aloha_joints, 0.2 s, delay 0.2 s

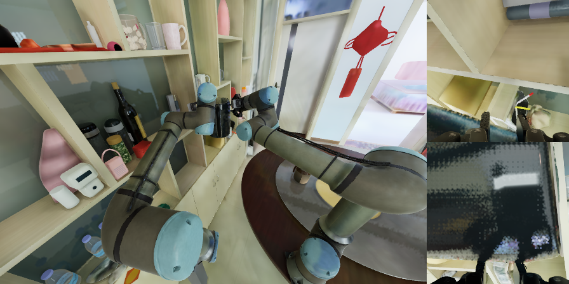R joints -42 -89 -85 -30 82 103, 574 67 631, 72 57 -40, 40 13 91, 31. L joints -93 -72 -92 -52 109 74, 502 224 634, 79 28 -54, 48 24 84, 30. Camera -247 21 915, 82 18 -54, 16 -98 -8
[-1.631, -1.254, -1.599, -0.908, 1.903, 1.284, 0.34, -0.741, -1.547, -1.489, -0.531, 1.430, 1.792, 0.35]

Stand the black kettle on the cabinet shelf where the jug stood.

[-1.618, -1.232, -1.565, -0.962, 1.911, 1.269, 0.34, -0.707, -1.556, -1.434, -0.571, 1.449, 1.786, 0.34]
